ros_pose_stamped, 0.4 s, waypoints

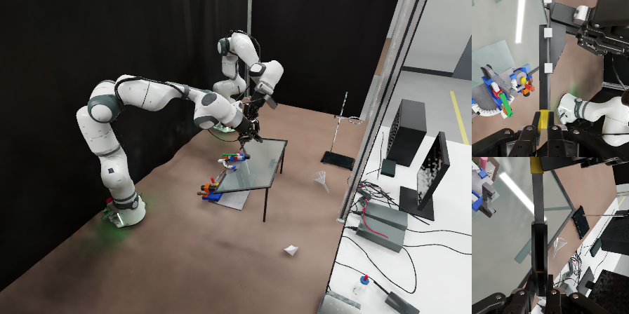R 509 -84 419, 39 56 -73, 41 60 69, 16. L 399 -7 437, -21 -70 -69, -14 -67 73, 11. Camera 954 -1103 1122, -39 70 -60, 88 48 0
right_pose: {position: {x: 0.5095, y: -0.0844, z: 0.4193}, orientation: {x: 0.275, y: 0.888, z: 0.351, w: 0.113}}
right_gripper: {position: 0.0165}
left_pose: {position: {x: 0.3995, y: -0.0072, z: 0.4373}, orientation: {x: 0.912, y: -0.106, z: -0.068, w: 0.391}}
left_gripper: {position: 0.0111}

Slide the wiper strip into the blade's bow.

right_pose: {position: {x: 0.5089, y: -0.0821, z: 0.4182}, orientation: {x: 0.275, y: 0.888, z: 0.351, w: 0.112}}
right_gripper: {position: 0.0000}
left_pose: {position: {x: 0.4098, y: -0.0123, z: 0.4372}, orientation: {x: 0.917, y: -0.104, z: -0.063, w: 0.381}}
left_gripper: {position: 0.0000}
